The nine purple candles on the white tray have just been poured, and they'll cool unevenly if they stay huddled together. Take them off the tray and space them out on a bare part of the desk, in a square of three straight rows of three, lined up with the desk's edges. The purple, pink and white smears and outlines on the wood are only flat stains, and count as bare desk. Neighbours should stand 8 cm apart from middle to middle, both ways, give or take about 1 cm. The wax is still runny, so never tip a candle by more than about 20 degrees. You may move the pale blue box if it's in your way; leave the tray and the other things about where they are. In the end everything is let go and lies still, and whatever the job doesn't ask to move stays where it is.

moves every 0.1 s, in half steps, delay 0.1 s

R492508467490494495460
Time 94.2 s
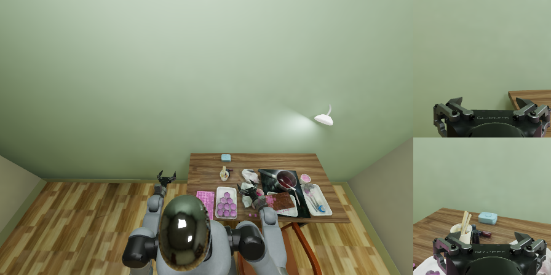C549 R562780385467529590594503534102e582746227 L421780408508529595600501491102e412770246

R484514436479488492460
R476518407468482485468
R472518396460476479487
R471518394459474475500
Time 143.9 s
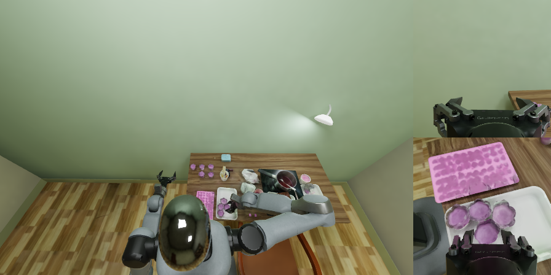C549 R531813346461591516537499593041e624689303 L421780408508529595600501491102e412770246

R497500499500498500485
R500500500500500500485
R500500500500500500485
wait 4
R500470500
R500440500
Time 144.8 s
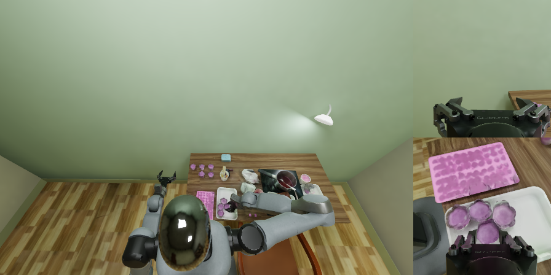C549 R531812345461591515536500593041e624688301 L421780408508529595600501491102e412770246

R485404511
R474384516503502501490
R430410536504506501490
R394446551504508501490e454454642
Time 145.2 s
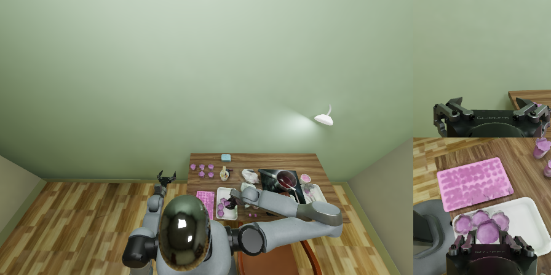C549 R526793349462591517541500591041e623685301 L421780408508529595600501491102e412770246

R380478552502504499490e424452687
R385494554502506499490
R382502557502508499490
R379502556502510499490e380482640
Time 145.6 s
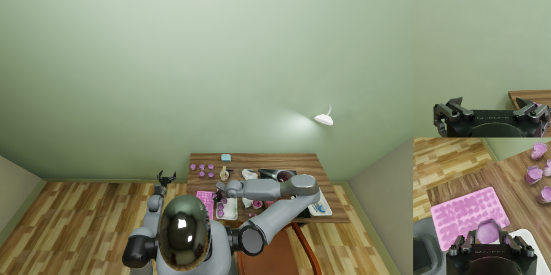C549 R502791360463591520547500588041e608679330 L421780408508529595600501491102e412770246

R379500562503510501490e369472624
R386500573502510499490
R394502583502512499490
R394504589503512501490e380490564
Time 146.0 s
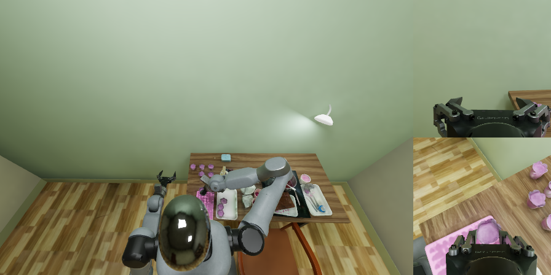C549 R479791373465591523554500584041e584677351 L421780408508529595600501491102e412770246

R410508601503512501490e386482552
R427508617504512499490
R457516631502514499490
R472522632500512500490
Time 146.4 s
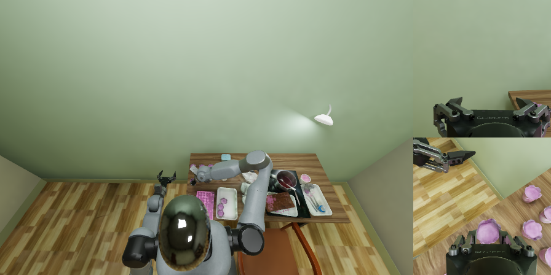C549 R464794393466591525561500580041e565677360 L421780408508529595600501491102e412770246

R490548622502512499490e436522518
R490566604502512499490e432532517
R500582561501508497490
R500578534
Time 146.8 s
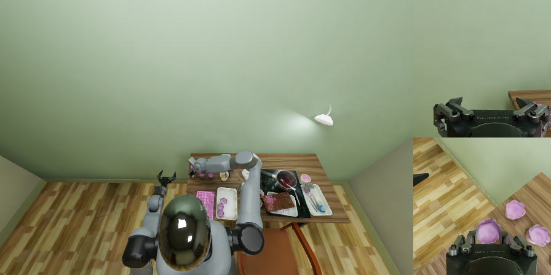C549 R462805413469590529566499575041e555683363 L421780408508529595600501491102e412770246

R500560506
R501540502
R498518501e486502502
R498508501e490496501
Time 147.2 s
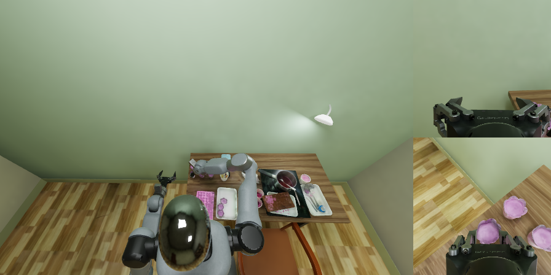C549 R462814414469591529566499575041e551689364 L421780408508529595600501491102e412770246

R498500501
hold
hold
hold
R498500501500500500522
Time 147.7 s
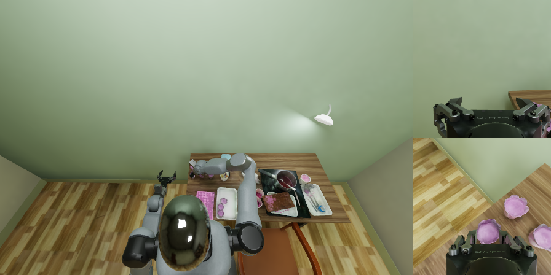C549 R462814414469591529566499575041e550688364 L421780408508529595600501491102e412770246

R498500501500500500522
R500500500500500500518
R500500500500500500506
hold
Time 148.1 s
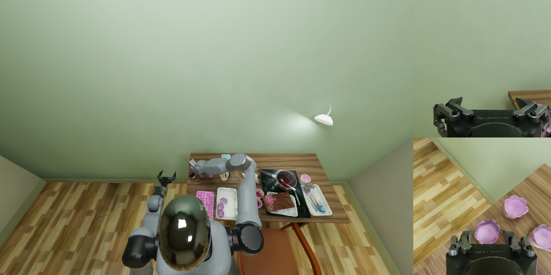C549 R462814414469591529566499575061e551687364 L421780408508529595600501491102e412770246

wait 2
R508466491
R516430483498502501500
R543428449497512499500
R570446416497520497500
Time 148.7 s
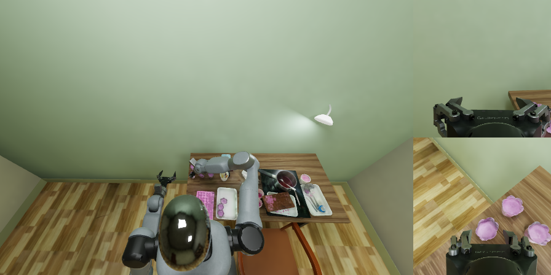C549 R467804411471591530570498571061e557682363 L421780408508529595600501491102e412770246

R583476382492524496500
R583486382493528498500
R584496378491530497500
R588498379490532495500
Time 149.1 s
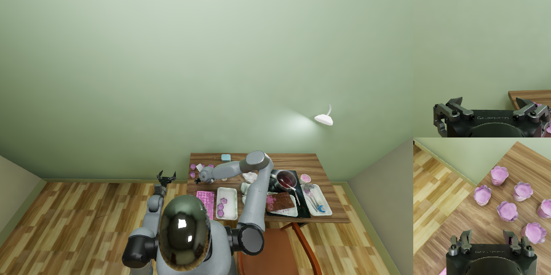C549 R484800390480593532583499555061e572677358 L421780408508529595600501491102e412770246

R587496381491532497500
R586496379489532497500
R589498381489532497500
R587496383491530499500
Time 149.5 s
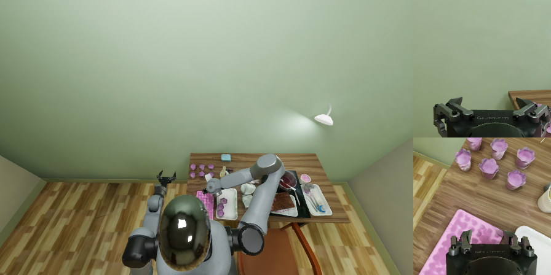C549 R502799368490595530594499533061e585676351 L421780408508529595600501491102e412770246

R587500383491528499500
R586502384491524499500
R567514410494516500500
R549524435494510500500
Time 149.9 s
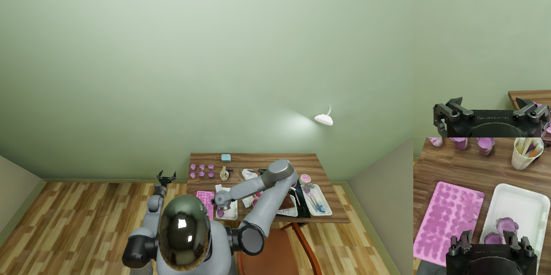C549 R518800348496596528599500517061e595678344 L421780408508529595600501491102e412770246

R525518467496504499500
R508508485
R501502496
R501502496
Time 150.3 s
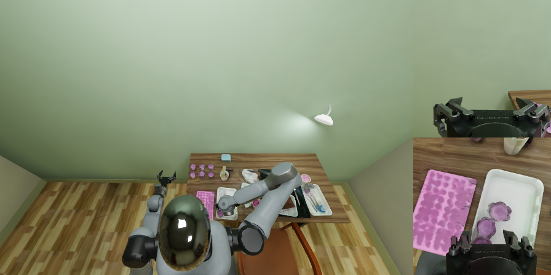C549 R521802345496596527599500515061e599680342 L421780408508529595600501491102e412770246

R501502496
R501502496
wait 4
R499526509
R500550519
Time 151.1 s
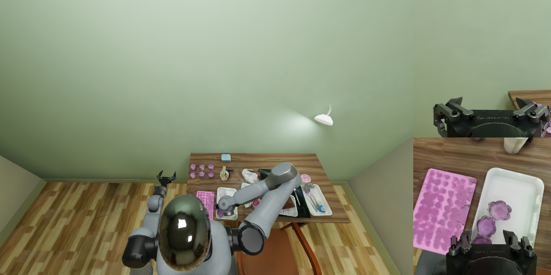C549 R521803345496596526599500515061e598681343 L421780408508529595600501491102e412770246

R502556520
R503548516
R501532510
R502518506e478496517
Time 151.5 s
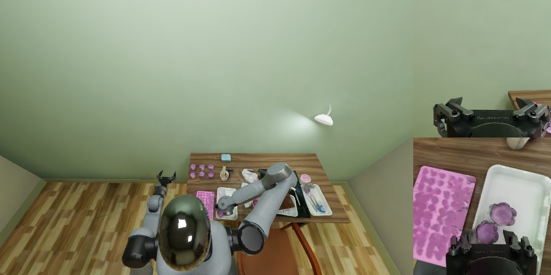C549 R521813347496596526599500515061e595685346 L421780408508529595600501491102e412770246

R499506504500500500463e481490514
R502500506501500497463
R502500506502500499472
R499500503500500500485
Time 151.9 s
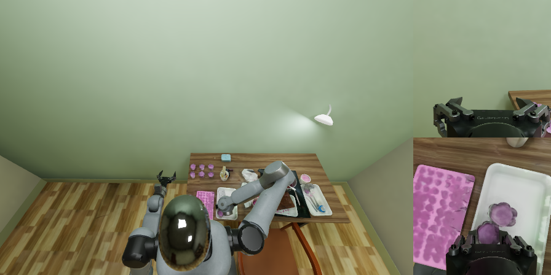C549 R521813348496596526599500515041e593685347 L421780408508529595600501491102e412770246

R501500502500500500485
R501500502500500500485
hold
hold
